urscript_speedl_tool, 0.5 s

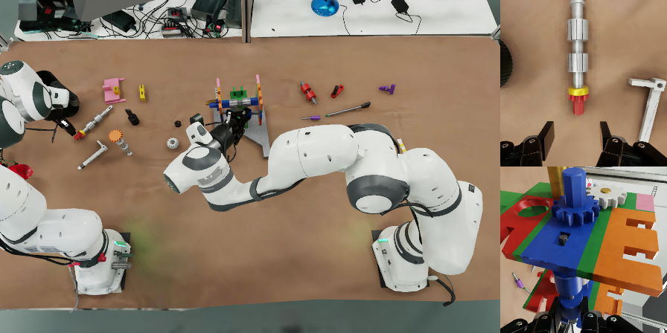R -14 885 560, 56 25 79, -3 -95 32, 26. L -716 1084 622, -2 100 -2, 79 0 -61, 50. Camera 1172, 0 92 39, 100 0 0

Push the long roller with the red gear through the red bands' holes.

speedl(in_tool([0.007, 0.001, 0.016, -0.02, 0.17, 0.00]), a=5) # right
rq_move(255) # right
speedl(in_tool([0.000, 0.000, 0.000, 0.00, 0.00, 0.00]), a=5) # left
rq_move(104) # left
